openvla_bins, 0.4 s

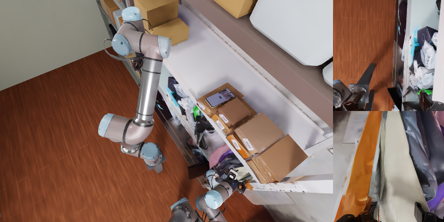R 462 402 964, 77 -15 63, -50 -76 43, 62. L -106 -237 885, 11 49 86, 83 -52 19, 87. Camera 1403, 0 -44 -90

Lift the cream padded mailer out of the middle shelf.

131 125 129 128 128 128 179 128 128 128 128 128 128 255
